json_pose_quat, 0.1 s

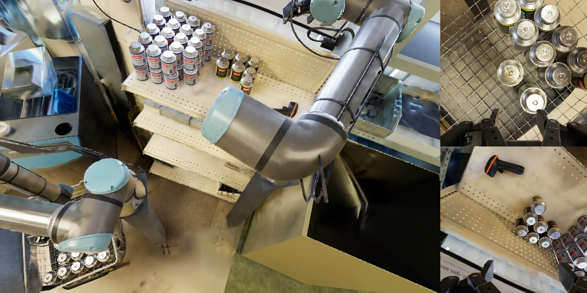R 378 -372 425, 49 0 -87, 2 100 1, 88. L 42 766 -478, 0 0 -100, -87 50 0, 57. Camera -298 107 876, 45 -20 -87, -22 -97 11
{"right": {"position": [0.378, -0.372, 0.425], "rotation": [0.255, 0.009, 0.967, 0.001], "gripper": 0.088}, "left": {"position": [0.042, 0.766, -0.478], "rotation": [0.000, 0.499, -0.866, 0.002], "gripper": 0.057}}

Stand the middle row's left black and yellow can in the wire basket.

{"left": {"position": [0.088, 0.729, -0.415], "rotation": [0.000, 0.492, -0.871, 0.002]}}
